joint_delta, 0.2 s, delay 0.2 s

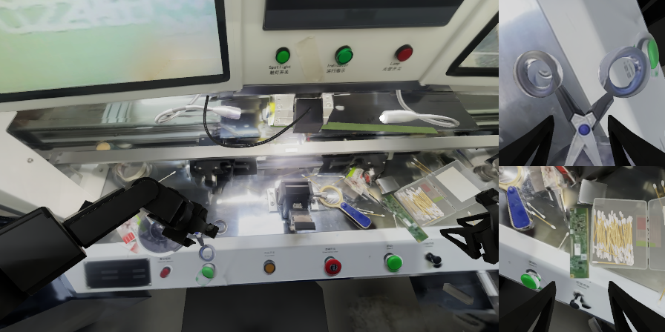R joints 29 45 -20 -89 -37 39 39, 356 -465 111, 46 21 -86, 44 -90 2, 55. L joints 19 -35 -52 87 -5 -67 -30, 369 170 13, -10 -24 -97, -92 39 -1, 55. Torso joints 20. Base. Camera 217 24 642, 50 0 -87, 0 -100 0

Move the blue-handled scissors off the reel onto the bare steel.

R500500500500500500500501 L501500499501500501501445 B500500500
